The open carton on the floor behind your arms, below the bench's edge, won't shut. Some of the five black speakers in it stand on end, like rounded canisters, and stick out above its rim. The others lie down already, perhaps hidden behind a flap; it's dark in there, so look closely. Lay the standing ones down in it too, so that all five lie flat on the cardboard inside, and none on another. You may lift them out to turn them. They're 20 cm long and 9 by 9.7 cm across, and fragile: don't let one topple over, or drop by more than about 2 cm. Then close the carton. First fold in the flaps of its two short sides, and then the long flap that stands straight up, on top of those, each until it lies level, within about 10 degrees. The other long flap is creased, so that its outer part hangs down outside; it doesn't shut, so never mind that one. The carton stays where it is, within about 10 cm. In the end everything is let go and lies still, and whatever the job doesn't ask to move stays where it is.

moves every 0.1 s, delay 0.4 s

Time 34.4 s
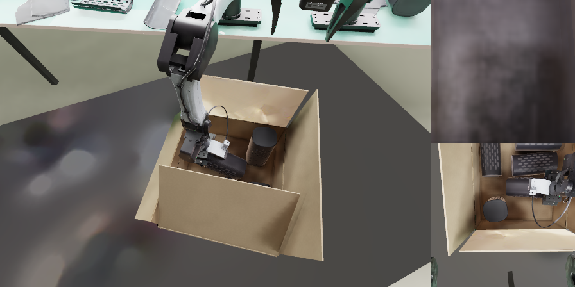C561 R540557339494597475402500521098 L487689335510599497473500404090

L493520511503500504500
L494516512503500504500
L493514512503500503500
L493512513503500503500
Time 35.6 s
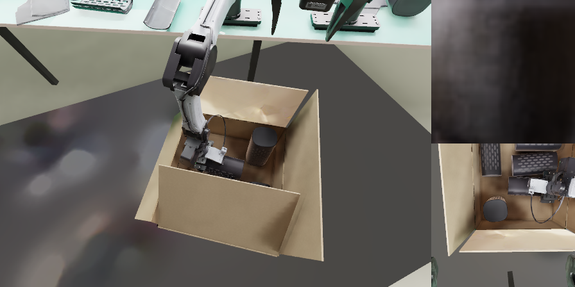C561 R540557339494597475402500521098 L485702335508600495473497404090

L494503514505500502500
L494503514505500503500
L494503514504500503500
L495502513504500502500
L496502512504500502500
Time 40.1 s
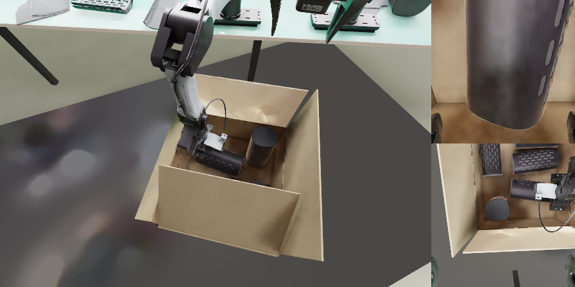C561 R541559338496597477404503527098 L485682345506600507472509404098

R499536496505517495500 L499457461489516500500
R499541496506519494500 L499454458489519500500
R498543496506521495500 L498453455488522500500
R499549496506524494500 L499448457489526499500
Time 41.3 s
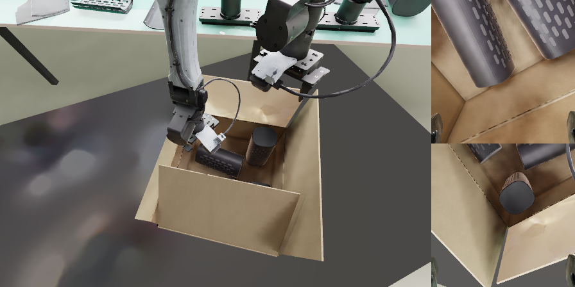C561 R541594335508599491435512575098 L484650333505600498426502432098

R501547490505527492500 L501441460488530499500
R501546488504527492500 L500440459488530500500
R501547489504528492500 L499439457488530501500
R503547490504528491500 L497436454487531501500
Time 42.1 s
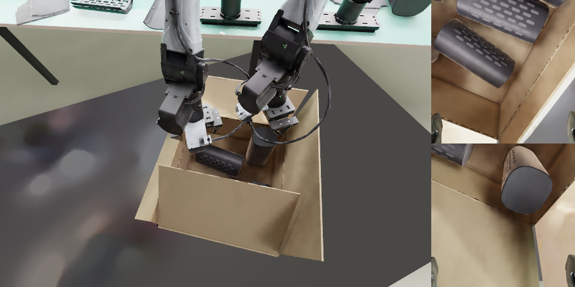C561 R542623333521598499480505598098 L485627325503600494402502482098

R505539513502515494500 L494452464488517504500
R504534516501511496500 L494456465488513505500
R505530518500507497500 L494458465487511505500
R509529520501505497500 L494459465486509505500
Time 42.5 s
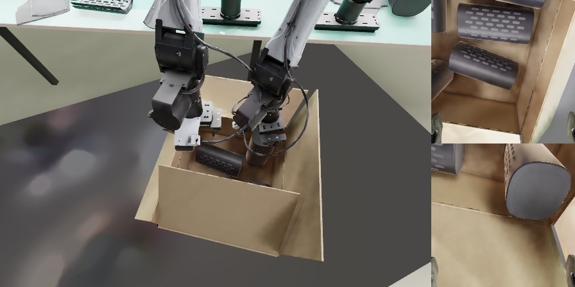C561 R544637332528596499500500600098 L485617321502600492400503507098

R513527521502504496500 L494460465486507506500
R513524519502503496500 L493462465485504506500
R512521518502503496500 L493463464485503506500
R511519517502503496500 L494464465485502506500
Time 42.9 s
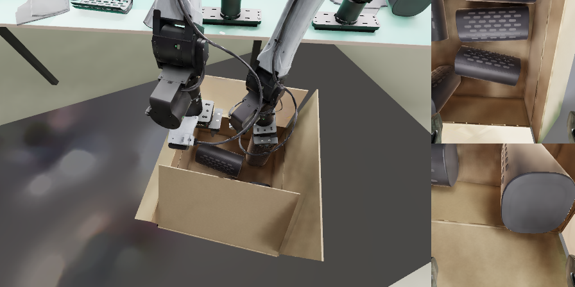C561 R542644335527596496508502600098 L485614320502600494402503518098

R512518518502502495500 L494465465485501506500
R513518519502502495500 L493465464485501506500
R514518519503501495500 L493465464485501506500
R515517519503501495500 L494468467486501505500
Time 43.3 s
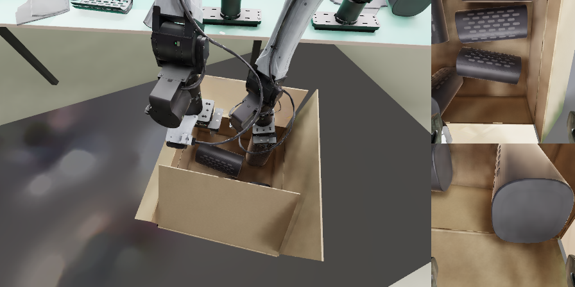C561 R543648337527596496509502600098 L485613320501600494402502521098

R514515516502501495500 L495478476489501504500
R514512515502501495500 L496491487494500502500
R513511514502501495500 L498500494497500501500
R513510514503500495500 L498503497
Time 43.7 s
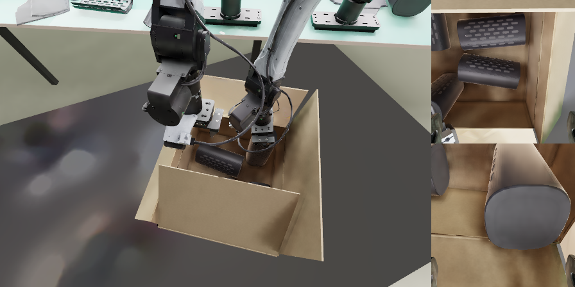C561 R543651339527596496510502599098 L485607315498599487402501521098

R514510514503500495500 L499503498
R514510514503500495500 L499503499
R513509513502500495500 L500503501
R508505508501501497500 L500503502
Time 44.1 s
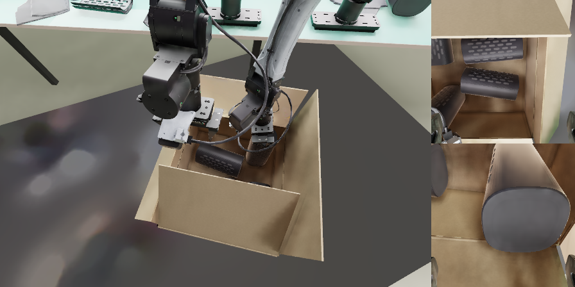C561 R543651339526596495510502599098 L484604312496598482402500522098

R503501502 L500503502
L500503502
R499499498 L501503502
R499499498 L501503502
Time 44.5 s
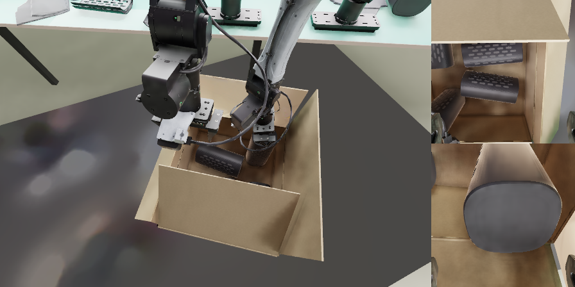C561 R546654343531595498511499599098 L484604311496598481402500522098

R499499498 L501503502
L500503502
L500503502
L501503502
L501503502
L501503502
L501503502
R503503500500502500500 L501503502
R507507502500505500500 L501503502
R507506502500505500500 L500503502
R506509502501504500500 L501503502
R502511499 L501502502
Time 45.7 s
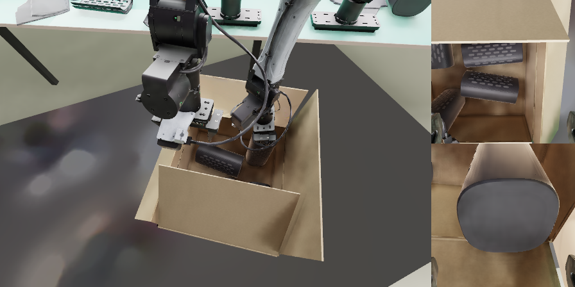C561 R546654343531595497511500599098 L484604311496598481402500522098

R501513499 L501502501
R502513500 L500502501
R501513499 L500502501
R498511496
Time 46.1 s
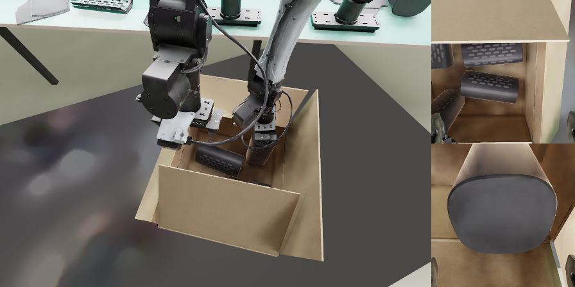C561 R548656344530595496514500599098 L484604311496598481402500522098

R497512495
R497510495
R498508496
R498505497
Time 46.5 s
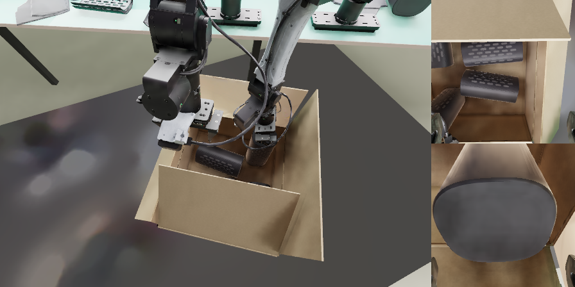C561 R549659345531595497515499599098 L484604311496598482402500522098

R498504496
R498503496
R498503497
R500503498
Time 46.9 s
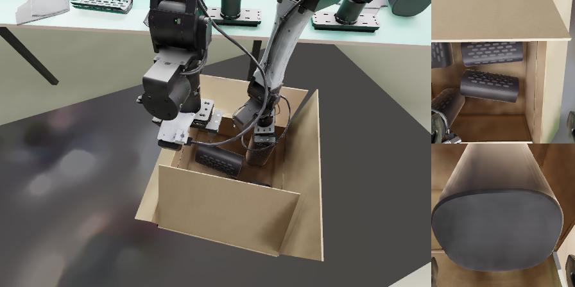C561 R549661345531595496515499599098 L484604311496598482402500522098

R501502499
hold
hold
hold
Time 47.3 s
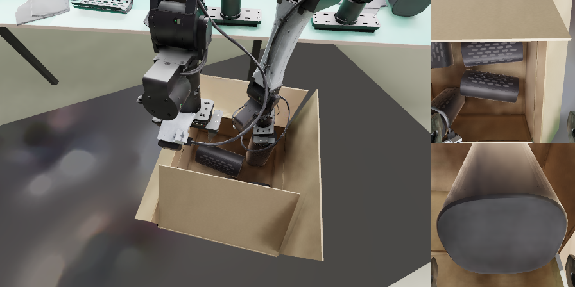C561 R548661344530595496515499599098 L484604311496598482402500522098

hold
hold
R499501501
R498503503
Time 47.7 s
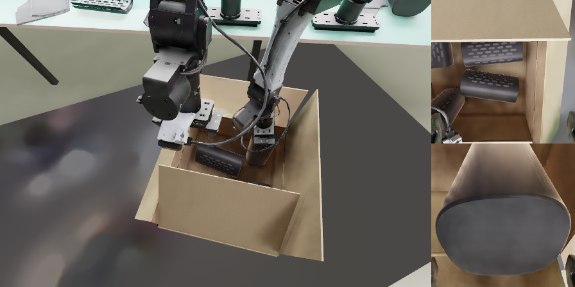C561 R548661344530595496515499599098 L484604311496598482402500522098

R498505503
R499507503
R498508503
R498508502
R497511502
R497514501
R498516502
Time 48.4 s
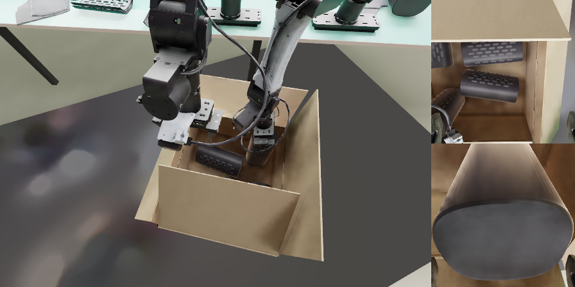C561 R549663344531595496515499599098 L484604311496598482402500522098

R498515502
R498512503
R497508501
R497507501
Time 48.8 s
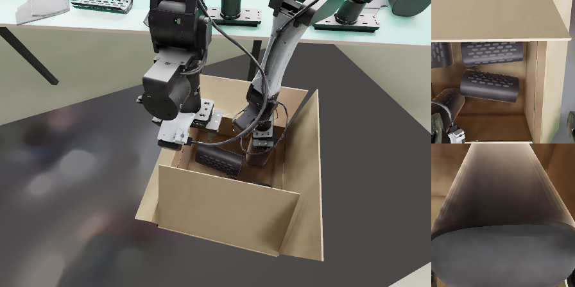C561 R548667344531595496515499599098 L484604311496598482402500522098

R497508501
R497509502
R498509503
R499505503
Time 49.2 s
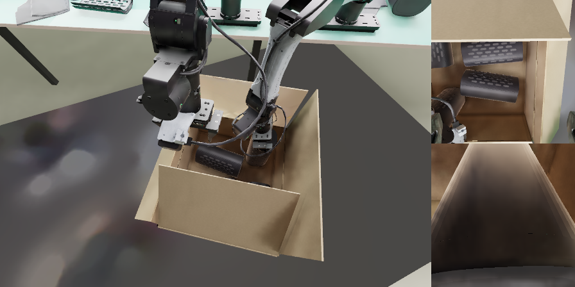C561 R549671344531595496515499599098 L484604311496598482402500522098

R498502502
R498501501
R498500502
R498500502
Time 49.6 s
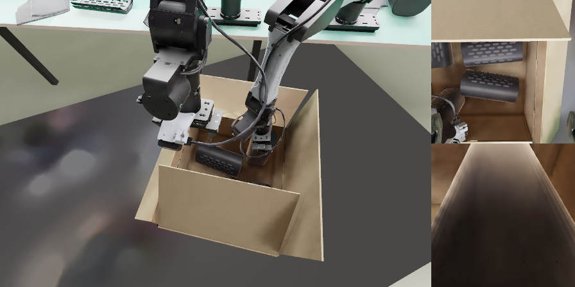C561 R549673344531595496515499599098 L484604311496598482402500522098

R498500502
R499500502
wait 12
R500500501500500499460
R500500501500500499460
R500500500500501500460
R500500500500501500460
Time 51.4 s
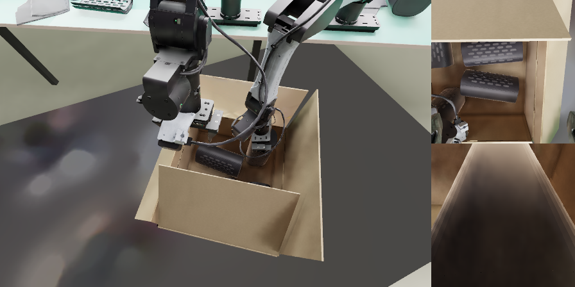C561 R548673344530595496515499599098 L484605311496598482402500522098

R500500500500501500460
hold
hold
R500488498
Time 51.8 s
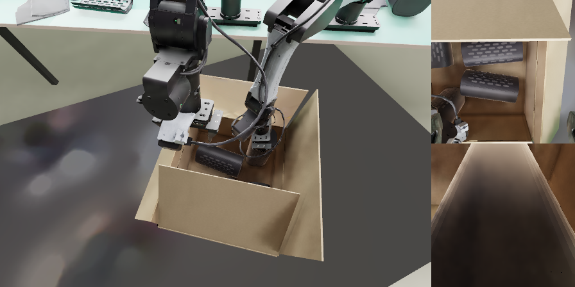C561 R548673344530595496515499599090 L484605311496598482402500522098

R499477497
R498458495
R494439491
R486424485500501503490
R479435479498501505490
R478434479498502508490
R482455490501504513490
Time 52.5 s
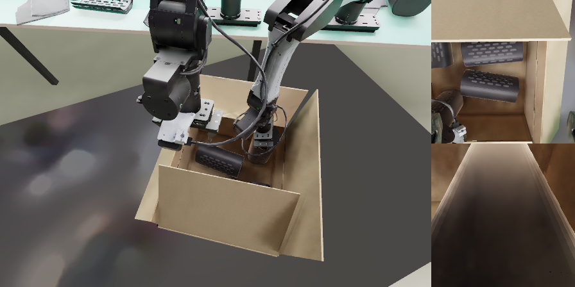C561 R552670348533594499515496599090 L484605311496598482402500522098

R488470501505507517490
R484484502507508523490
R478491497506508528490
R470491490505508532490
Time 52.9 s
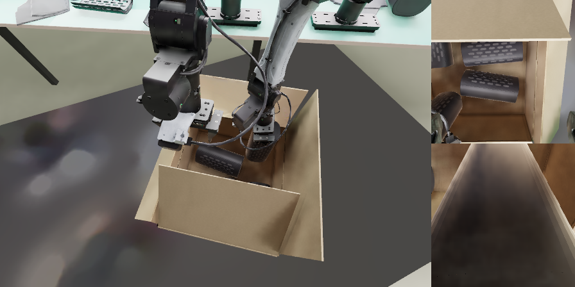C561 R547655344527596495517501599090 L484605311496598482402500522098

R463490487503508535490
R460489486503508536490
R461489487503508534490
R463489487503507530490
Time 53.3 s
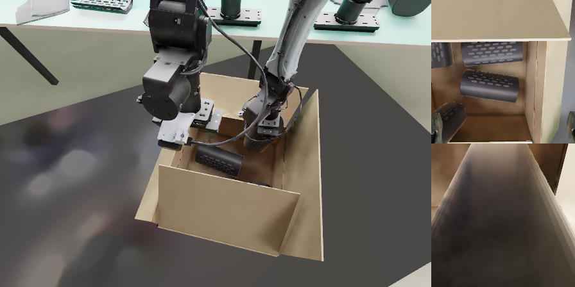C561 R549657351512599505523493597090 L484605311496598482402500522098

R467491489503506528490
R472494492504506527490
R476497497506506527490
R480498500507506526490
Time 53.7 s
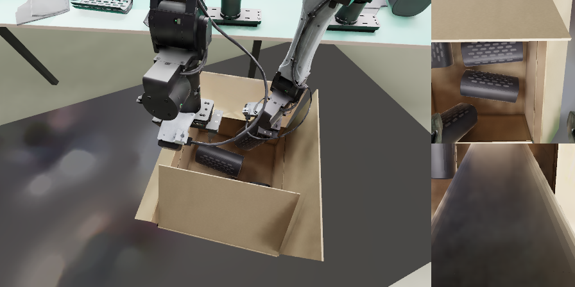C561 R545659350489599509529495595090 L484605311496598482402500522098

R480497500507505525490
R478492498505504522490
R476488494503504519490
R475485492501503517490
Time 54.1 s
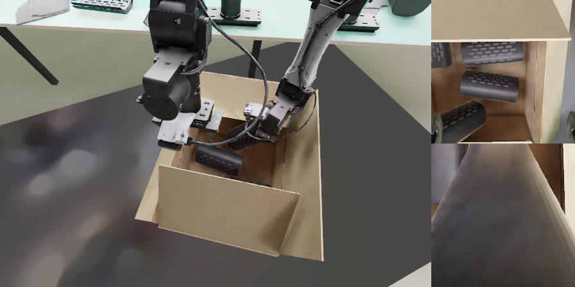C561 R543661350475596513533496594090 L484605311496598482402500521098

R475484491501502516490
R477485490501501515490
R478485491501501514490
R480486491501501513490
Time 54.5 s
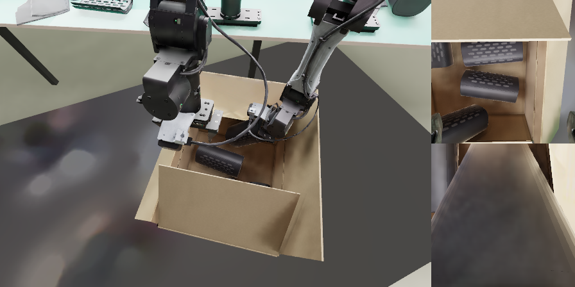C561 R543663351469594517536495593090 L484605311496598482402500521098

R482487493501501511490
R484489495501501509490
R488490497501501507490
R491492499501500504490
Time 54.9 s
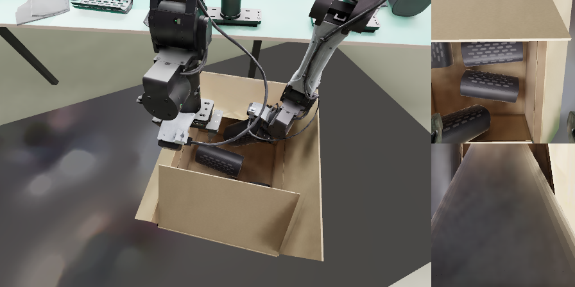C561 R541662351465592517537496593090 L484605311496598482402500521098

R494494499
R496495497
R497495497
R497496497
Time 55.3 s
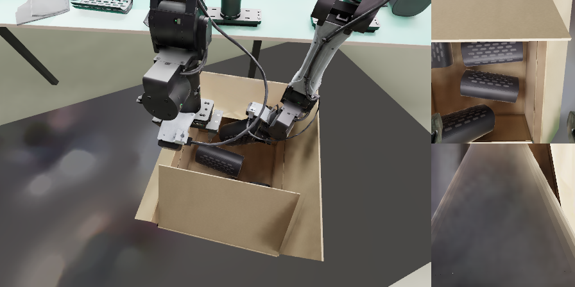C561 R538660350459589519538498593090 L484605311496598482402500521098

R497496497
R498497498
hold
hold
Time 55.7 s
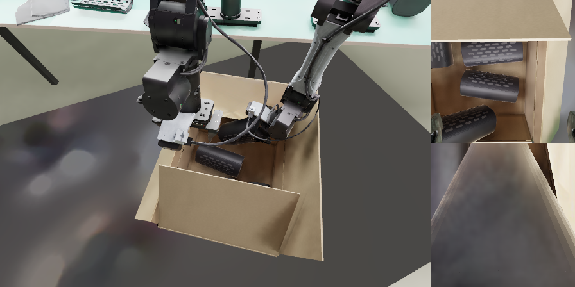C561 R538660350458589519538498593090 L484605311496598482402500521098

hold
hold
hold
hold
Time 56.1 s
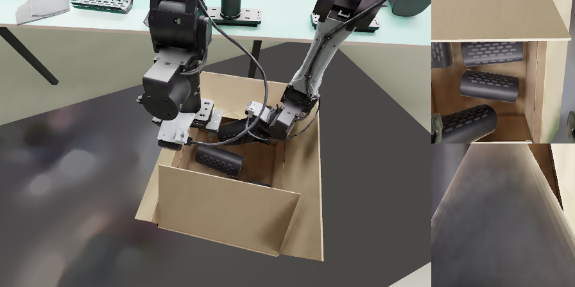C561 R537659349458589518537499593090 L484605311496598482402500521098

hold
hold
hold
hold
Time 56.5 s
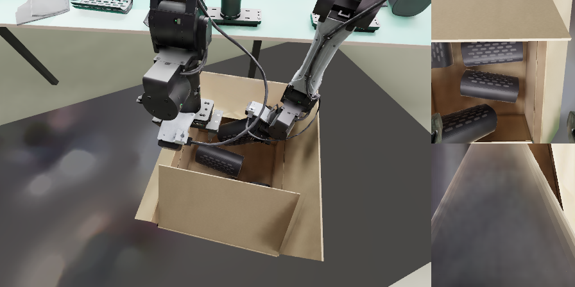C561 R537659349458589518537499593090 L484605311496598482402500521098

R501510500
R501520500
R502531501
R504540504
R509540512503500498490
R511539513503500497490
R510534510
R507531507
R507526508
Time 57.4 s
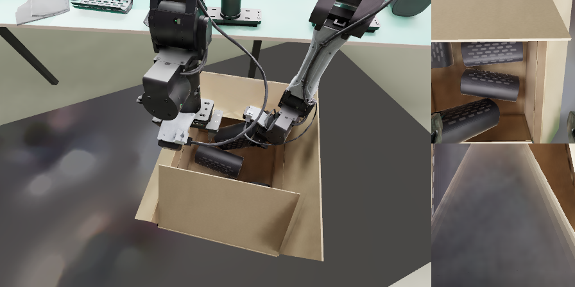C561 R535664347456588517537501593090 L484605311496598482402500521098

R509525510
R510525512
R511527513502500497490
R511527513502500497490
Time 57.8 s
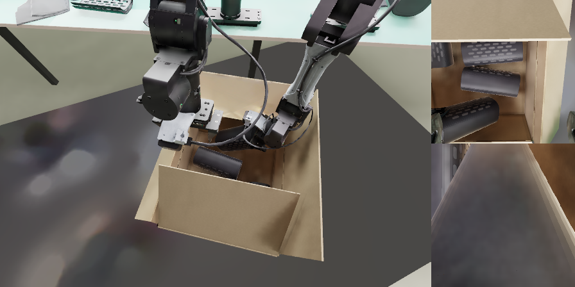C561 R535669346456588517537501593090 L484605311496598482402500521098

R511527513502500497490
R511525512502500497490
R511522512502500497490
R511520512
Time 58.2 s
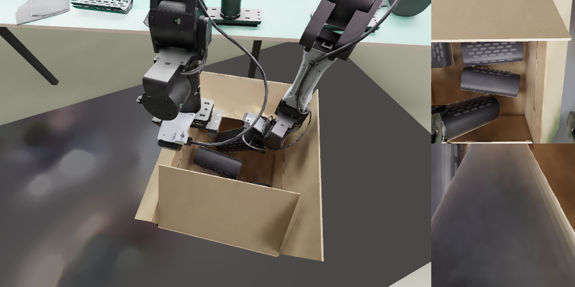C561 R535672346456588517537501593090 L484605311496598482402500521098

R511519512502500497490
R511519512502500497490
R511519513502500497490
R512519514502500497490
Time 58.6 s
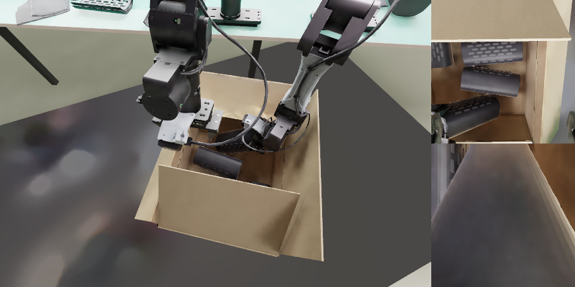C561 R535673346456588517537501593090 L484605311496598482402500521098

R512516513502500497490
R509510510502500497490
R504504504
hold
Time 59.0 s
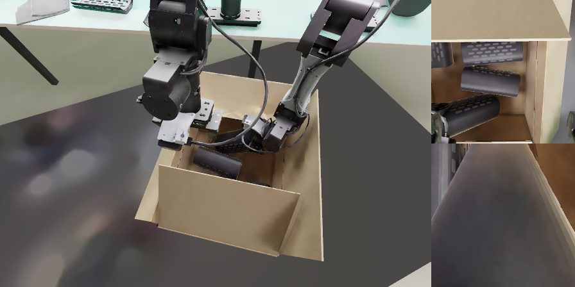C561 R535675347456588517537501593090 L484605311496598482402500521098

hold
hold
hold
hold
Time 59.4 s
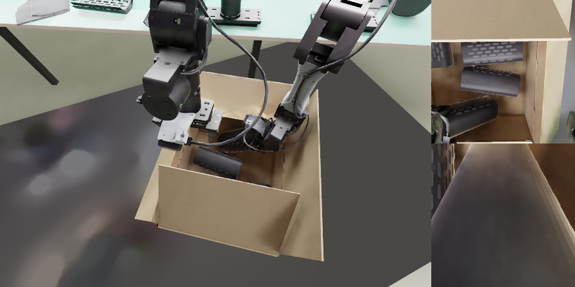C561 R537678349457589519537498593090 L484605311496598482402500521098

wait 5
R504503498497500494508
R506505497495500489500
R510508495492500483500
R514510492490500479500
R516511491489500477500
R519511489490500475500
R522513488490499475500
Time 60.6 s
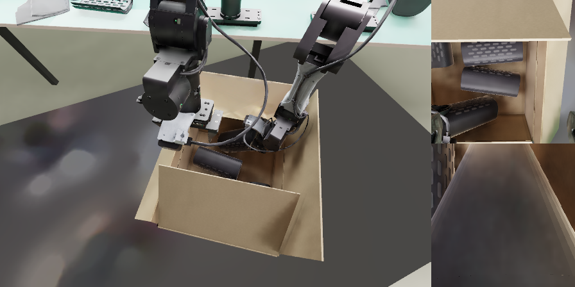C561 R538679349461591516537499593090 L484605311496598482402500521098

R525515488490499476500
R527518489492498481500
R529521491494498485500
R530524493496498488500
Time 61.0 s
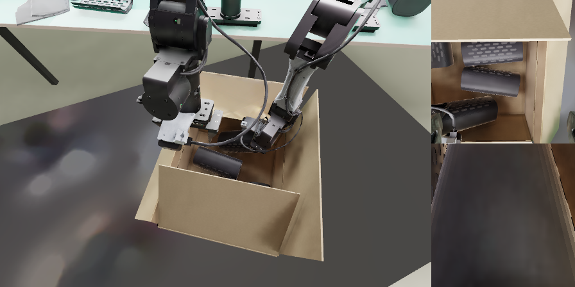C561 R540681348478597510538499592090 L484605311496598482402500521098

R528525496497499490500
R526526496498499492500
R524526497498500493500
R522526498498501493500
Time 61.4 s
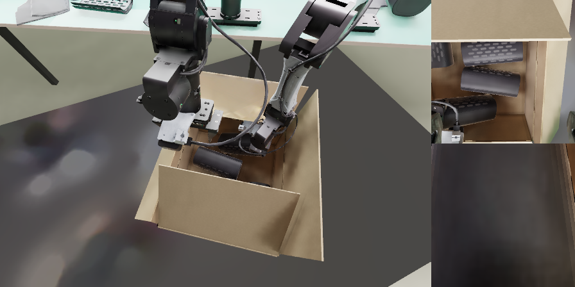C561 R543685345487599505538500592090 L484605311496598482402500521098

R520525499498501494500
R518525500498501494500
R517524501499502494500
R516521501499502494500
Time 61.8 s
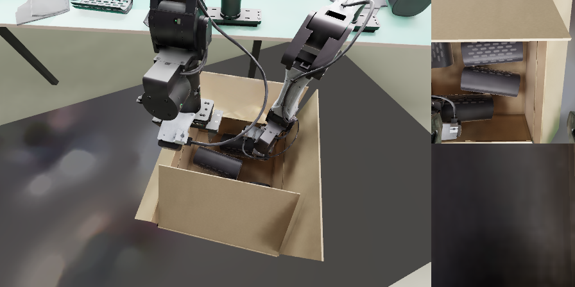C561 R547691343489599504536500593090 L484605311496598482402500521098

R517518501499502494500
R517516502499501494500
R518516503500501494500
R517515503500501494500
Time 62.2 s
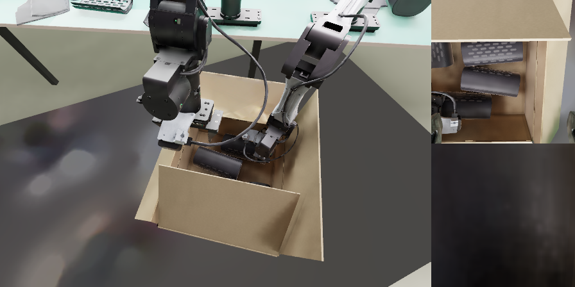C561 R548696342489599503536501593090 L484605311496598482402500521098

R517515503500501494500
R517515504500501494500
R517513504500500494500
R517511505500500494500
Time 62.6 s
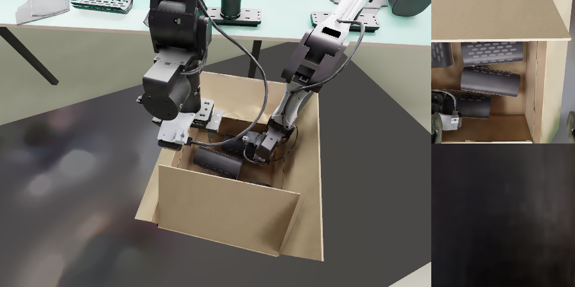C561 R549699342489599503537501593090 L484605311496598482402500521098

R516509505500500494500
R516508505500500494500
R516509505500500494500
R516509505500500494500
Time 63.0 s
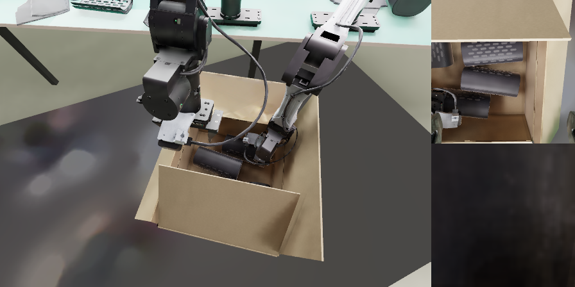C561 R549701341489599503537502593090 L484605311496598482402500521098

R516508505500500494500
R514505505501501494500
R512503505501501495500
R511503505501501495500
R511503505501501495500
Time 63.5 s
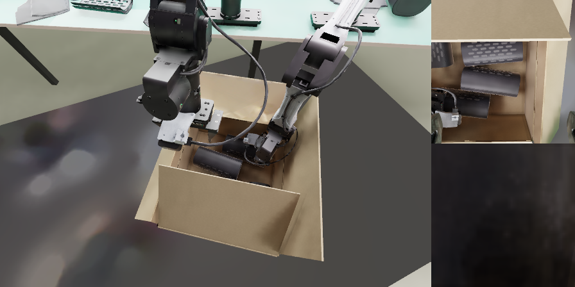C561 R550702342489599502536502593090 L484605311496598482402500521098

R511503505501501495500
R510503505501500496500
R509503506501500497500
R509503506501500497500
R509503506501500497500
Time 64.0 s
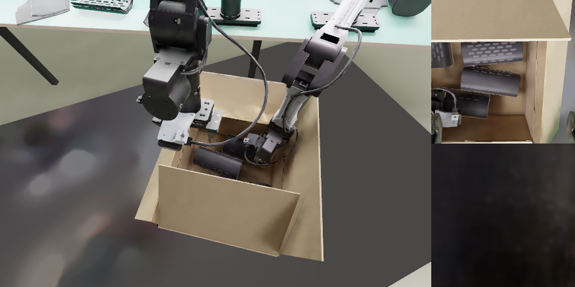C561 R550702341490600502537502593090 L484605311496598482402500521098

R509503506501500497500
R508503506501500497500
R508503506501500497500
R509503506501500497500
R508503506501500497500
R508503506501500497500
R508502506501500497500
R508503506501500497514
R508503506501500497509
R505502507502500499506
R496498506503500502500
R493497505503500504500
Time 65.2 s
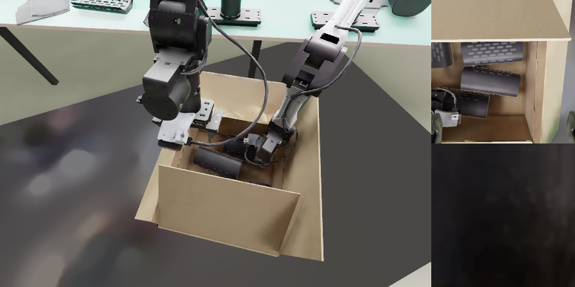C561 R552702341493600501538502593092 L484605311496598482402500521098

R493497505503499504500
R489490500503499504500
R486483495503499504500
R485472493502499504500
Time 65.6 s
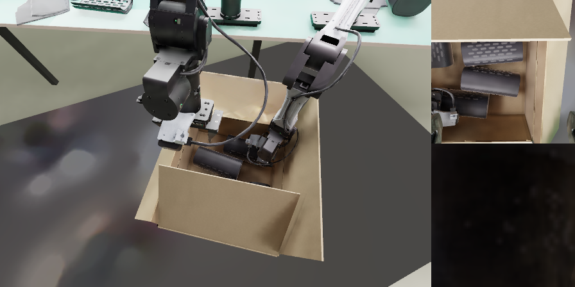C561 R555703342497600500538501593097 L484605311496598482402500521098

R483460489501499504500
R479446483500499505500
R473438476497499506500
R469429472496499506500
R466424470495499507500
R468421471496498507500
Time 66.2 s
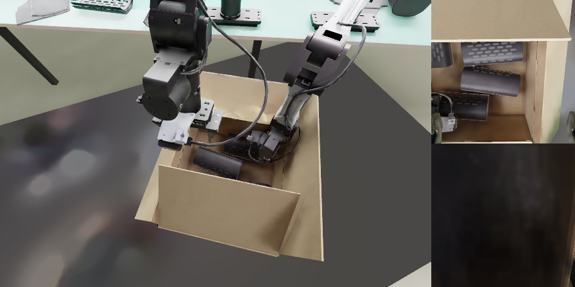C561 R557697346500600507538494592097 L484605311496598482402500521098

R471420475497497508500
R476421480498496508500
R480421483499494508500
R482421484499493509500
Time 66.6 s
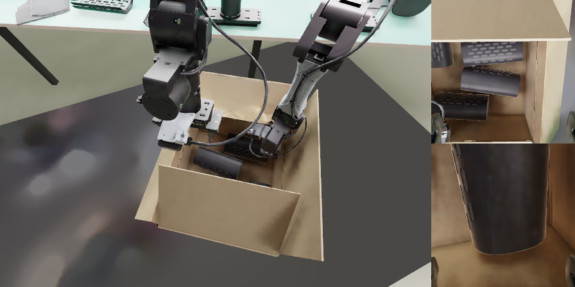C561 R553677341499600506537495593097 L484605311496598482402500521098

R483420483499493509500
R485419483499492509500
R486419483500492509500
R487419490500492509500
